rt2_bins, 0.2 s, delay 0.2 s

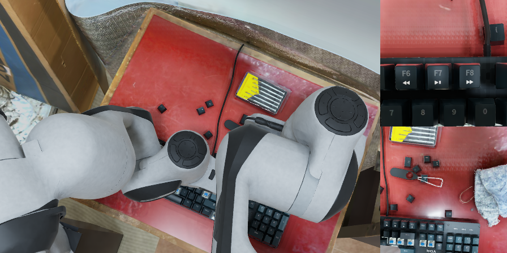R 332 -232 303, -1 2 -100, -3 -100 -2, 78. L 268 -47 64, 0 2 -100, -11 -99 -2, 14. Camera 117 -108 1166, 23 8 -97, 31 -95 0

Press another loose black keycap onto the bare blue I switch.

0 128 128 128 128 128 128 0 128 128 128 128 128 128 218
